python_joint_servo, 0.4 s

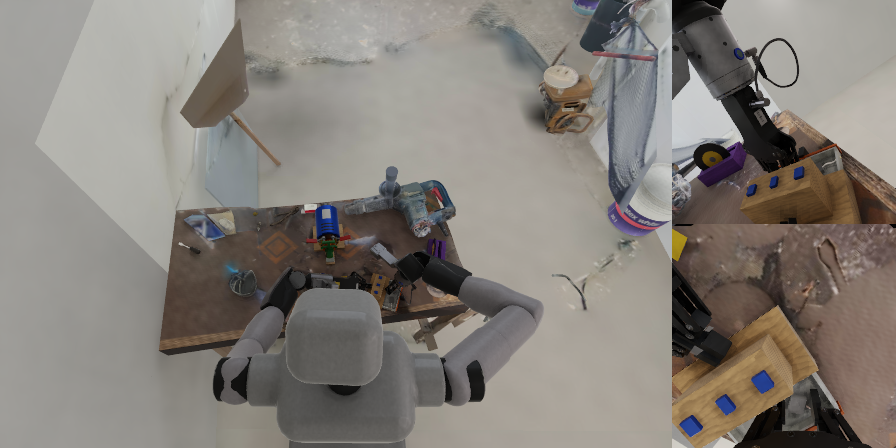R joints 57 50 -87 -99 97 58 -30, 377 -174 20, 11 9 -99, 59 -81 0, 23. L joints -22 11 37 -49 10 -50 -52, 381 -86 37, 0 -97 -23, -84 12 -53, 0. Camera -120 -3 1292, 52 3 -85, 1 -100 -3
right.servo_j([0.989, 0.878, -1.524, -1.733, 1.684, 1.012, -0.530])
right.gripper.move(0.023)
left.servo_j([-0.388, 0.187, 0.642, -0.852, 0.178, -0.873, -0.906])
left.gripper.move(0.000)

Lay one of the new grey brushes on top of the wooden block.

right.servo_j([1.008, 0.878, -1.552, -1.733, 1.702, 1.005, -0.541])
right.gripper.move(0.012)
left.servo_j([-0.387, 0.188, 0.641, -0.861, 0.174, -0.868, -0.910])
